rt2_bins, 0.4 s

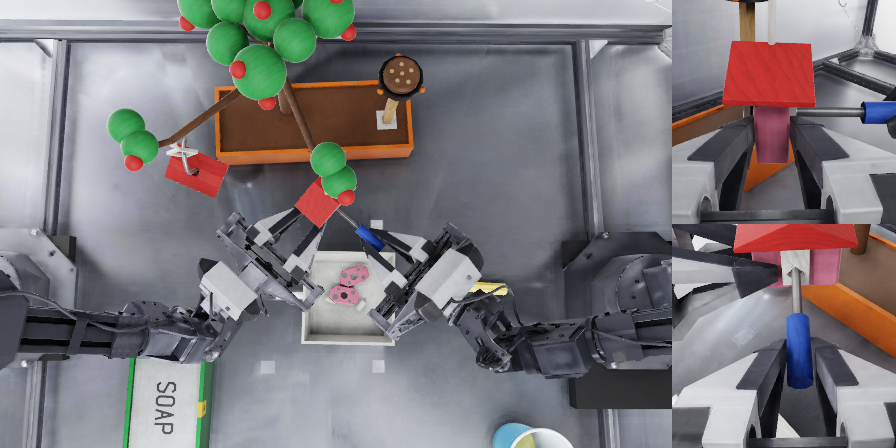R 72 -65 172, 62 69 -37, 75 -67 0, 13. L 106 9 171, 75 -66 0, -66 -75 4, 18. Camera -6 -5 883, 14 -2 -99, 0 -100 2

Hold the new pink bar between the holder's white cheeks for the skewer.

0 129 129 128 128 128 129 252 128 128 128 128 128 128 233
